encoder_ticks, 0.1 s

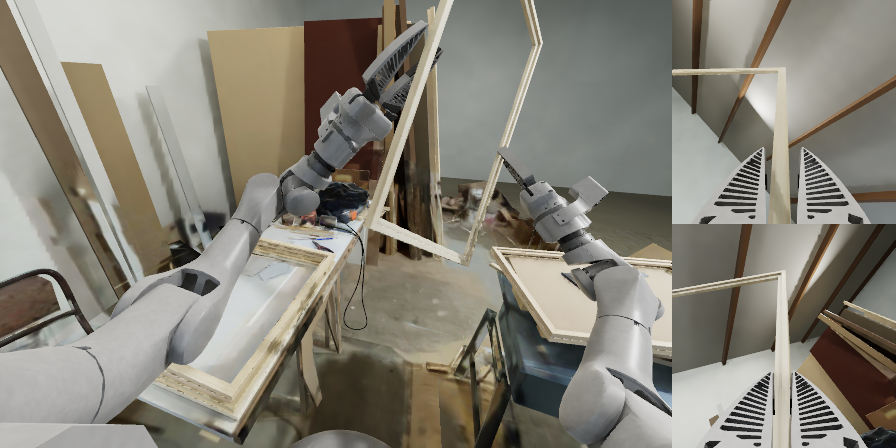R joints -58 -8 42 -78 38 -34 57, 454 -402 424, 78 32 54, 61 -57 -55, 21. L joints 39 5 20 -70 -99 53 -49, 271 -114 634, -8 -65 76, -51 68 52, 44. Base. Camera -235 25 575, 89 0 -45, 0 -100 1
1384,1962,2526,1155,2479,1663,2701,21,2493,2105,2274,1249,922,2650,1486,44,0,0,2048

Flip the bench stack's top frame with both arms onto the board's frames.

1384,1962,2526,1154,2481,1663,2700,0,2487,2106,2276,1261,922,2650,1474,46,0,0,2048
